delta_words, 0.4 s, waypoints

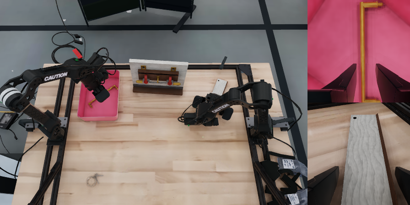R 293 1027 475, 38 55 75, 91 -5 -42, 66. L -269 983 511, 14 99 10, 64 -1 -77, 21. Camera 1041, -1 91 41, 100 1 0

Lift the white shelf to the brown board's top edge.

R right 1 down 1 away 1 tipaway 0 close 4 L right 0 tipaway 0 close 1
